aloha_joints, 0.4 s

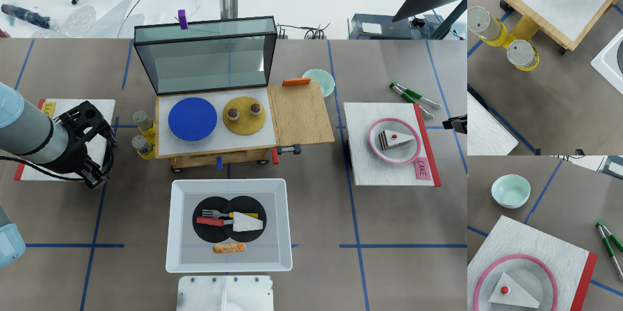R joints 68 -102 119 -58 120 23, 458 -570 253, 32 12 -94, 38 -92 1, 16. L joints -39 -106 -131 -73 -116 -15, 355 283 242, 0 0 -100, -73 -68 0, 36. Camera 177 -26 811, 35 -1 -94, -2 -100 0
[-0.689, -1.853, -2.281, -1.270, -2.033, -0.258, 0.42, 1.182, -1.778, 2.072, -1.016, 2.099, 0.406, 0.18]

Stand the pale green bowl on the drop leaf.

[-0.689, -1.853, -2.281, -1.270, -2.033, -0.258, 0.41, 1.129, -1.410, 1.653, -1.037, 2.143, 0.852, 0.18]
